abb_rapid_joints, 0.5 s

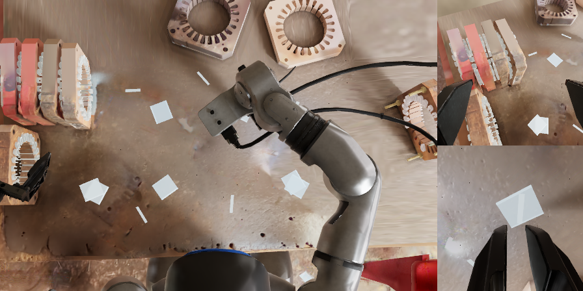R joints -99 -36 76 22 6 18 86, 325 -53 34, -2 -1 -100, 83 55 -2, 15. L joints -102 120 -39 -5 -71 85 -49, 228 279 228, 73 -29 -61, -35 -94 3, 82. Camera 155 16 863, 12 -2 -99, 0 -100 2
T_ROB_R: MoveAbsJ [-99.2,-35.6,75.9,21.6,6.1,18.3,85.8], vmax, fine, tool0;
T_ROB_R: g_MoveTo 15.3;
T_ROB_L: MoveAbsJ [-101.8,120.1,-39.3,-4.9,-70.6,84.6,-48.8], vmax, fine, tool0;
T_ROB_L: g_MoveTo 81.8;

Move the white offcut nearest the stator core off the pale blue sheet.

T_ROB_R: MoveAbsJ [-98.7,-33.5,76.3,23.6,6.0,18.1,84.8], vmax, fine, tool0;
T_ROB_R: g_MoveTo 14.7;
